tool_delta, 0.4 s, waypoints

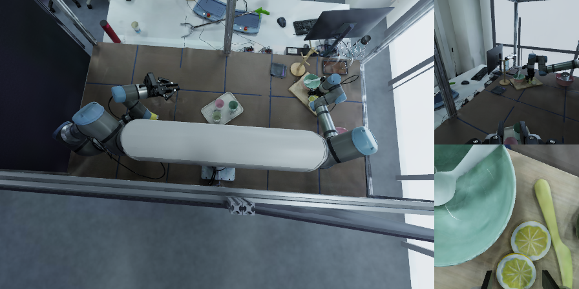R 806 1539 679, 0 100 0, 91 0 -43, 69. L -220 1026 516, 82 44 35, 40 0 -92, 24. Camera 1581, 1 98 18, 100 -1 0

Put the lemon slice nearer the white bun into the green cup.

R500500515500500500501 L500500500500500500499
